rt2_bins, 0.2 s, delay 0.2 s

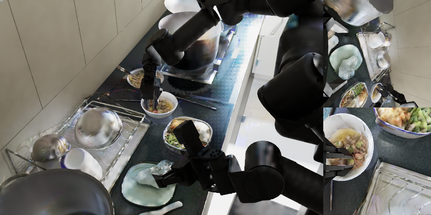R 518 -68 45, 0 0 -100, 92 39 0, 17. L 263 320 214, 79 -24 -56, -28 -96 0, 107. Camera 9 846 913, 34 -68 -64, -90 -45 -1

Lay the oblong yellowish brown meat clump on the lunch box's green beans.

0 126 131 149 129 127 128 219 128 128 128 128 128 128 0
